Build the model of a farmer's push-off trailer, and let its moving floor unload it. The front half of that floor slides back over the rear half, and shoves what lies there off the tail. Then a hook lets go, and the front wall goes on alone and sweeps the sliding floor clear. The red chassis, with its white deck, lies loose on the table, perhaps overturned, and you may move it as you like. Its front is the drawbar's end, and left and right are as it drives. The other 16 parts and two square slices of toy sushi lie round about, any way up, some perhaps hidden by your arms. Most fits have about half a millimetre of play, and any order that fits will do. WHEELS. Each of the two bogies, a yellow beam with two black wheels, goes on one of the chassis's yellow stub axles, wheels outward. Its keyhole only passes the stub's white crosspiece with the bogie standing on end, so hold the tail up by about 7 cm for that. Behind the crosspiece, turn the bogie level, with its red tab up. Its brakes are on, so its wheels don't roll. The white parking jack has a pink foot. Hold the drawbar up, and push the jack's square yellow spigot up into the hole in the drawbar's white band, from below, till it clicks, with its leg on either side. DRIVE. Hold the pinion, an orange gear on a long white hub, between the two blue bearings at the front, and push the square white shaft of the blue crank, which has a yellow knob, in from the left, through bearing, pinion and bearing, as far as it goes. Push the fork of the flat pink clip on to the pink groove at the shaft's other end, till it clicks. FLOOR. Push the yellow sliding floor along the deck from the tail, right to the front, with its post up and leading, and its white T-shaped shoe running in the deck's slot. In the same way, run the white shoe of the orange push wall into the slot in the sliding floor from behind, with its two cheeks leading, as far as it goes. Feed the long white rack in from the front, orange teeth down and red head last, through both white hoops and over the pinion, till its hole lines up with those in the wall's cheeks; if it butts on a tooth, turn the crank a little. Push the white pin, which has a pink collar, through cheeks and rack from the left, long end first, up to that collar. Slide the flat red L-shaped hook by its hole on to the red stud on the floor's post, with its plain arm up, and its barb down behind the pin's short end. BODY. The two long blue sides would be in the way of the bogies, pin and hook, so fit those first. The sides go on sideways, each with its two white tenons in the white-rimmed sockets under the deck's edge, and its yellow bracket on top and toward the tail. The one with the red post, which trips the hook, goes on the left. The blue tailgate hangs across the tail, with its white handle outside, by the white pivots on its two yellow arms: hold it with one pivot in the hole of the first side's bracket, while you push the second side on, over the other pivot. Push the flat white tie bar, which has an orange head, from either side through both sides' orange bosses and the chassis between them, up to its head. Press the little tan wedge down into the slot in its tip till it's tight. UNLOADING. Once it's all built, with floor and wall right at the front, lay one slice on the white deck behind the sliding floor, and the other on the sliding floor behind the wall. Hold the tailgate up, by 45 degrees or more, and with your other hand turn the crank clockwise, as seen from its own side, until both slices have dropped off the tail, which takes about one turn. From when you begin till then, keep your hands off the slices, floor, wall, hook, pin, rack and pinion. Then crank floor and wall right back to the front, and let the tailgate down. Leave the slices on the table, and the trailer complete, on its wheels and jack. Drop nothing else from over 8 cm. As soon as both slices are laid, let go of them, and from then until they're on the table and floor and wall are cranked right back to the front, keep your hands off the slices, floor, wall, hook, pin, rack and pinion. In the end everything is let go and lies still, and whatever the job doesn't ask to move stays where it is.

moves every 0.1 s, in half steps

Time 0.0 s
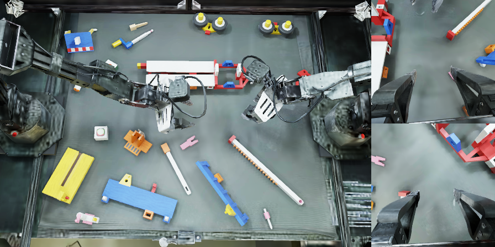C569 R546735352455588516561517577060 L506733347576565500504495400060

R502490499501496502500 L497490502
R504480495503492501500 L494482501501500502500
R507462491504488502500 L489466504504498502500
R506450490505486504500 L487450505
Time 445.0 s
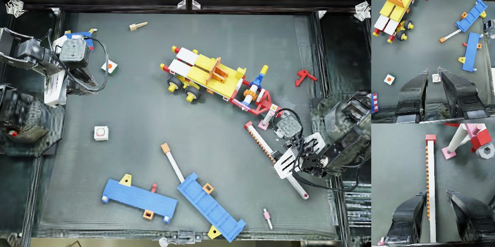C569 R565739322473586543582498557033 L448684342560580499500499400015

R491512501
R491514501
R490512499497502502500
R493514500
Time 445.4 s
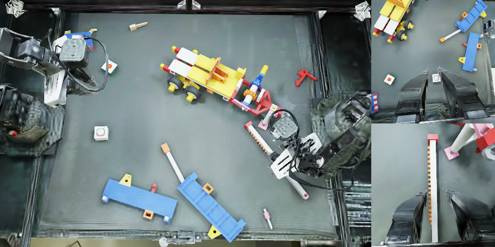C569 R563741322473586542582498557033 L448684342560580499500499400015

R494514501
R496514505
R496512505
R496512505
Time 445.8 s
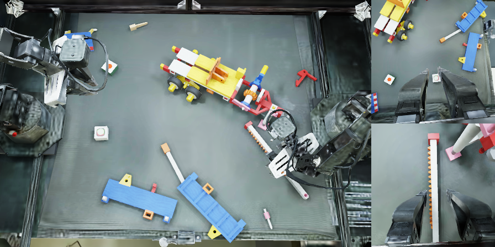C569 R562744323473587542582498557033 L448684342560580499500499400015

R494514506
R496514505
R496514505
R496512505
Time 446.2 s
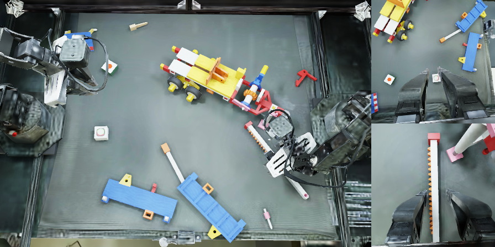C569 R562746324473587542582498557033 L448684342560580499500499400015

R498508504
R498504501
hold
hold
hold
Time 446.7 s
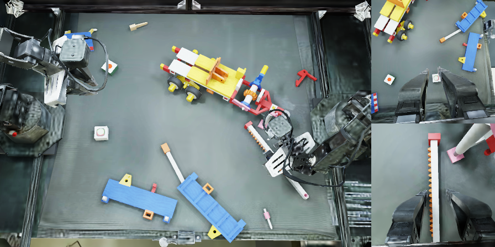C569 R561747324473587542582498557033 L448684342560580499500499400015

R502502499500502500467
R500500500500502500467
R500500500500502500481
R500500500500502500485
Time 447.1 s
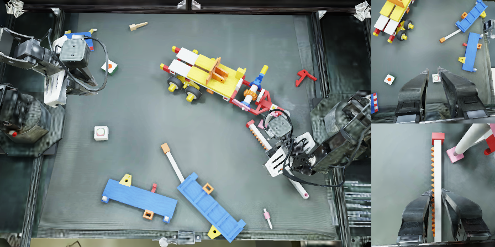C569 R561747324473587542582498557015 L448684342560580499500499400015

R500500500500502500485
R499500498500500500485
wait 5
R499490498 L502488499510510497517
R500480500 L506478499519520493517
R498464497 L511468498527528491510
